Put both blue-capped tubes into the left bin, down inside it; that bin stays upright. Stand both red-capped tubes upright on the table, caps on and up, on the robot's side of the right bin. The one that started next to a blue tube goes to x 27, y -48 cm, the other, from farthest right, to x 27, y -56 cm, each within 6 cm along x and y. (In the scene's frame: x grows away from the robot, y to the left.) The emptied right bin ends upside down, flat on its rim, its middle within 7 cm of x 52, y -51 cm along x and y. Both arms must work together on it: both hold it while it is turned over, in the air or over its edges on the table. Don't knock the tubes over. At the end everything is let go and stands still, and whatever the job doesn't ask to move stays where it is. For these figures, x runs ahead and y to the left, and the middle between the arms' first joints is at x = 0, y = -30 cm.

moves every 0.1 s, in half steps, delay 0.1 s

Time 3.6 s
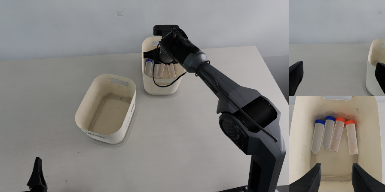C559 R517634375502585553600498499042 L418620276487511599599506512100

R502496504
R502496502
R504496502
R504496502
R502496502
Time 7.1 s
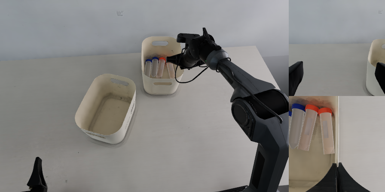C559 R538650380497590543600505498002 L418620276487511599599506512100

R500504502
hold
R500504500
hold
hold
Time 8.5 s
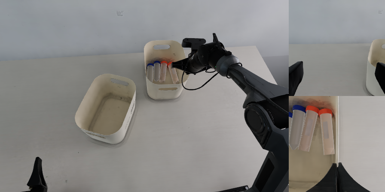C559 R543650372492589544600506505002 L418620276487512599599506512100

R522500461496490498499
R518498463496492498499
R518498465496492498499
R518498467496492500499
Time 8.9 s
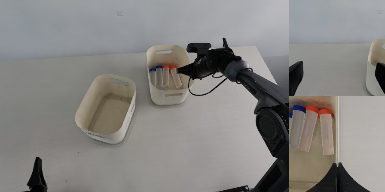C559 R546650367491589544599506508002 L418620276487512599599506512100

R514498475496492500499
R511496477498494500499
R509496477498494500499
R510496475
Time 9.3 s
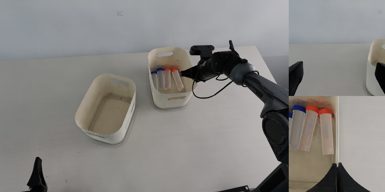C559 R548650365489589544599506512002 L418620276487512599599506512100

R509496477
R507496480496496500499
R505496486
R503496488
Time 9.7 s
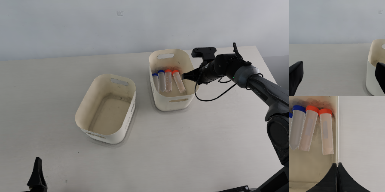C559 R549650363489589543599506513002 L418620276487512599599506512100

R503496490
R503496490
R503496490
R501496490
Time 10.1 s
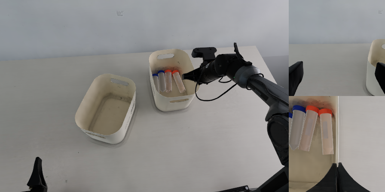C559 R550650363488589543599506514002 L418620276487512599599506512100

R501496490
R500496494
R498498496
hold
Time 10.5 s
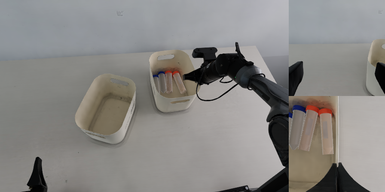C559 R550650362488590542599506514002 L418620276487512599599506512100

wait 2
R498498500502500500523
R500498500502500500523
R500482494502500500519
R502464492504502500506
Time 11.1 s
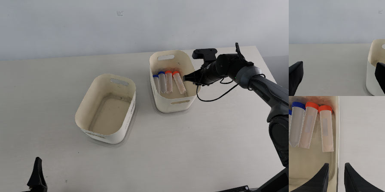C559 R550650360489591541599506514025 L418620276487512599599506512100

R505432476504502500510
R510410465502502500508
R487422483500502504506
R464442506497504510500
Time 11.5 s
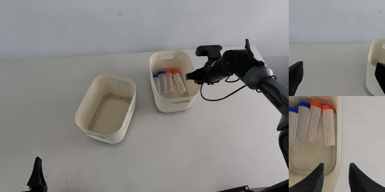C559 R550639355488591540599507515035 L418620276487512599599506512100

R444474527493506514500
R430494536491506515500
R425508542489508515500
R423510543489508517500
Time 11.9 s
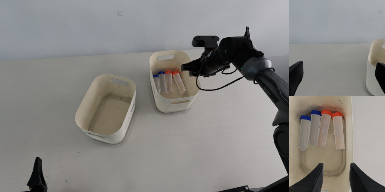C559 R542635360484592537599513512036 L418620276487512599599506512100

R423508543489508517500
R421506541489508517500
R421506541489508517500
R421508541489508517500
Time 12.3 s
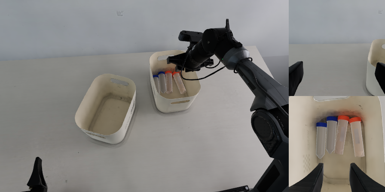C559 R529637366478592531598521508036 L418620276487512599599506512100

R432526538485506519500
R442542533483504519500
R462558524483502515500
R477558517485500513500
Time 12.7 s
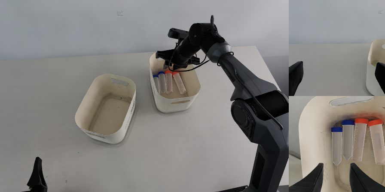C559 R520643371471593523596529503036 L418620276487512599599506512100

R487552513489500509500
R495530512496500508500
R497522512
R497520514500500504500
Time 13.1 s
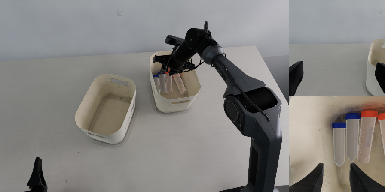C559 R519649371468593517595533502036 L418620276487512599599506512100

R497526514
R497526514500502504500
R497522514500502506500
R499522514
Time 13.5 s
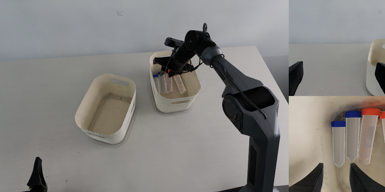C559 R519653371467593515594533502036 L418620276487512599599506512100

R499524514
R499522514
R499516514
R499510512
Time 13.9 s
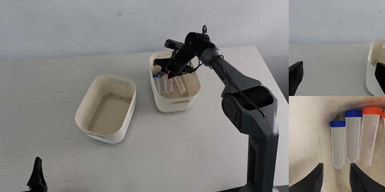C559 R519655371466593515594534502036 L418620276487512599599506512100

R499506512
R499506512
R499506512
R499504510
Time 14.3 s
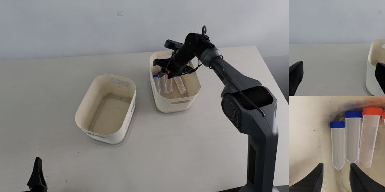C559 R518656372465593515594535501036 L418620276487512599599506512100

R500504506
hold
hold
hold
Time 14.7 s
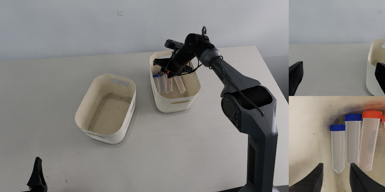C559 R518656372465592516594535501036 L418620276487512599599506512100

hold
R500512500498498502500
R500526500
R502548502500498502500
R502562502
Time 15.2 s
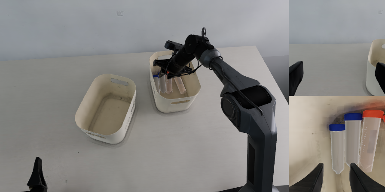C559 R518659372464592515593536502036 L418620276487512599599506512100

R502568504502498502500
R502566506502496500500
R502542506
R502534508
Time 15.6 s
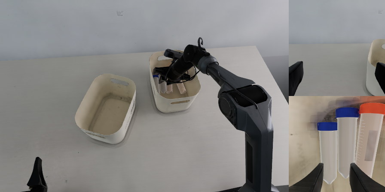C559 R519671372464592515593536503036 L418620276487512599599506512100

R501530510
R501530512
R500520508
R500516508
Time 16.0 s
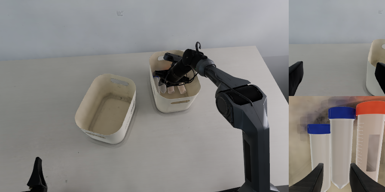C559 R519676373464592515593536503036 L418620276487512599599506512100

R499510510
R499510512
R499510512
R497512514
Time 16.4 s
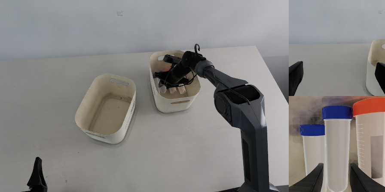C559 R519678374464592515593536503036 L418620276487512599599506512100

R497514512
R498512508
R498512506
R498512504502500500489
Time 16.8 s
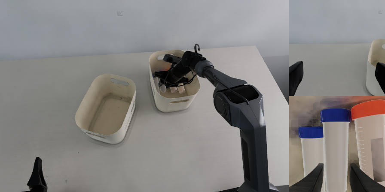C559 R519678375463592516593537504036 L418620276487512599599506512100

R498512504502500500489
R498512502500500500469
R500510498498500500472
R500510498498500500473
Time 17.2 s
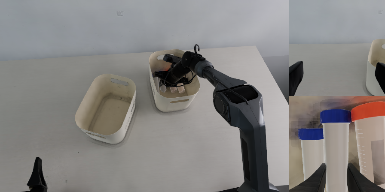C559 R519679376463591517593537504028 L418620276487512599599506512100

R500508498498500498473
R500508498500500498473
R500508498
R500508498
R500506498
R500506498
R500506498
R500506498
R500504498
R502506498
R502506496
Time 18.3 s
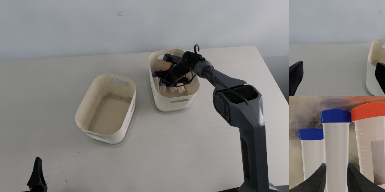C559 R519679376463591517593537504028 L418620276487512599599506512100

R502504498
R502504498
R500504498
R500480496
R500456496
R498416496
R494376496500500496490
R492338496506500496490
R492356504510500499490
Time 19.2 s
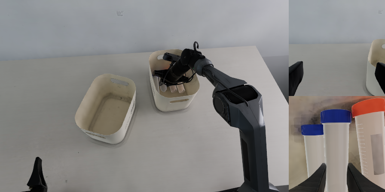C559 R519672375467593514594533501028 L418620276487512599599506512100

R490350501514498499490
R489348489520492495490
R491330479529486492490
R495358486526488494490
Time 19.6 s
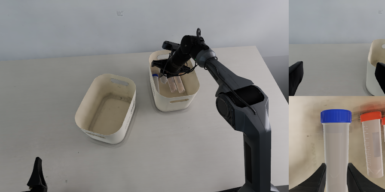C559 R518655374470593519595530506028 L418620276487512599599506512100

R495356482530486494490
R494352474533482492490
R497378478526484494490
R499408484518490497490
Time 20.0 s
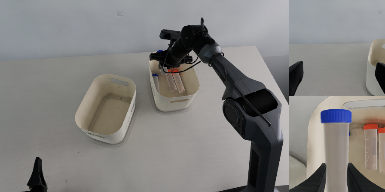C559 R516638372472591530596524517028 L418620276487512599599506512100

R503442488510494501490
R505454490506496500490
R502454492506496502490
R502452492506498502490
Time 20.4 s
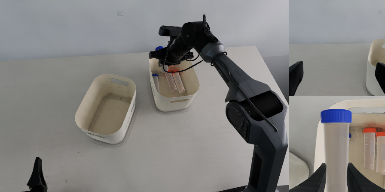C559 R516637372472591531596523519028 L418620276487512599599506512100

R502456496506498502490
R502468498506500502490
R502482500
R502496502
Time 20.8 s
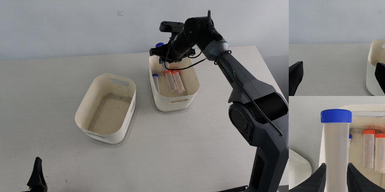C559 R516631371471590533595523521028 L418620276487512599599506512100

hold
R500504502
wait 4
R486504495500494498490
R471504488500490498490
R447506475502482494490
R428508466502476492490
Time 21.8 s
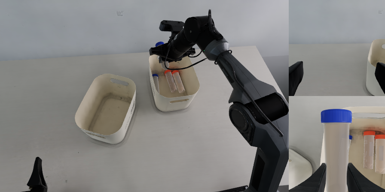C559 R514631370471590533595522523028 L418620276487512599599506512100

R416510459505472490490
R416510457505472490490
R420512457505472490490
R422510457507472490490
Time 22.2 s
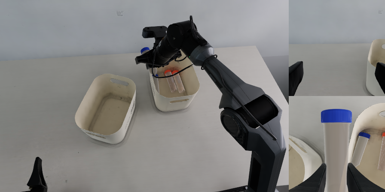C559 R500632363470590531591518538028 L418620276487512599599506512100

R424510457506472492490
R424510457506472492490
R422510457508472492490
R420510457508472492490
